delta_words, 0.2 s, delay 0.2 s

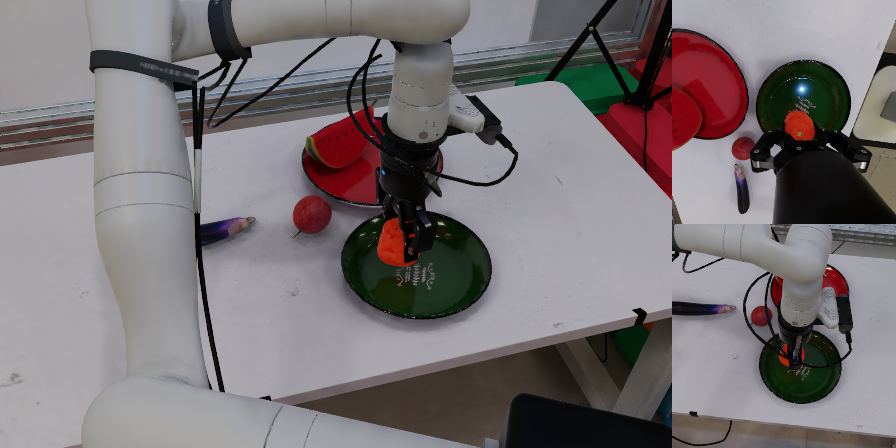R 95 746 747, -2 100 1, 39 1 -92, 59. Camera 813, 0 69 73, 100 0 0

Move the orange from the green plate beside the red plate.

R left 89 up 29 away 59 tipaway 0 close 41
